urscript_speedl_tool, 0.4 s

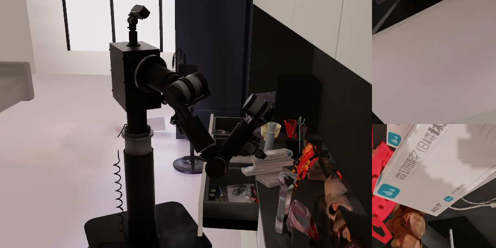R 336 696 1544, 84 54 -9, -8 -4 -100, 101, tips -110 -46 142, -150 -161 135, -124 -181 135, -98 -200 127. L 56 904 2380, 73 30 61, 63 4 -77, 114, tips -112 41 144, -161 174 130, -135 196 130, -109 215 121. Base. Camera 821, 0 34 94, 100 0 0

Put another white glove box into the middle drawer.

speedl(in_tool([-0.007, -0.009, 0.004, -0.02, -0.01, 0.01]), a=5) # right
rq_move(140) # right
set_thumb([0.011, -0.014, -0.006]) # right
set_index([0.033, 0.041, -0.012]) # right
set_middle([0.096, 0.121, 0.001]) # right
set_ring([0.090, 0.122, 0.001]) # right
speedl(in_tool([0.000, 0.000, 0.000, 0.00, 0.00, 0.00]), a=5) # left
rq_move(0) # left
set_thumb([0.000, 0.000, 0.000]) # left
set_index([0.000, 0.000, 0.000]) # left
set_middle([0.000, 0.000, 0.000]) # left
set_ring([0.000, 0.000, 0.000]) # left
set_base([0.000, 0.000, 0.000])
